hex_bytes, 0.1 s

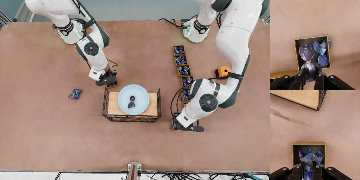R -196 866 396, 4 100 -2, -95 3 -32, 18. L 274 863 130, -1 100 -2, -100 -1 9, 21. Camera 934, -2 94 35, 100 2 0

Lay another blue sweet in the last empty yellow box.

8008008007F5806803FFF80080080081180D7FFFF8
